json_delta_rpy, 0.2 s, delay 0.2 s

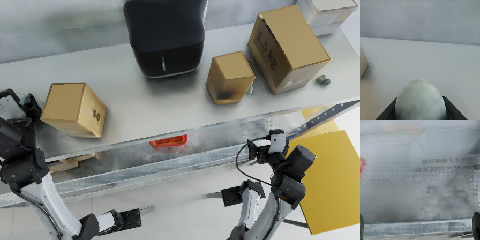R 188 -356 222, 82 -1 -57, -3 -100 -3, 98. L 422 416 434, 96 20 -20, 20 -98 0, 36. Camera 50 1 983, 35 -7 -93, -20 -98 0

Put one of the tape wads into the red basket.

{"left": {"position": {"x": -27.0, "y": -9.3, "z": 11.0}, "rotation": {"roll": -0.4, "pitch": 0.3, "yaw": 0.2}, "grip": 0.00}}
